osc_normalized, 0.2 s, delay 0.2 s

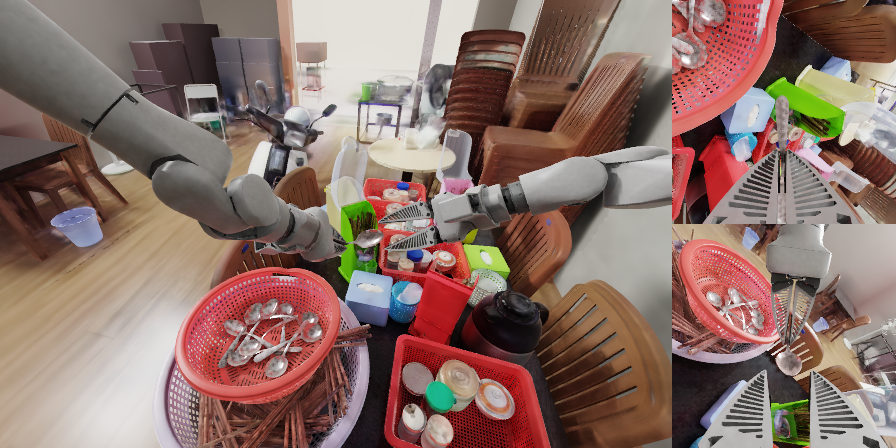R 548 -93 363, 30 77 -56, 72 20 67, 53. L 550 17 325, 60 -42 -68, 80 19 57, 7. Base. Camera 53 25 746, 81 1 -58, 1 -100 1

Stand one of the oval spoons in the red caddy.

[-0.005, 0.000, 0.017, 0.017, 0.018, -0.010, 0.08, 0.007, -0.011, 0.008, 0.003, -0.012, -0.017, 1.00, 0.000, 0.000, 0.000]
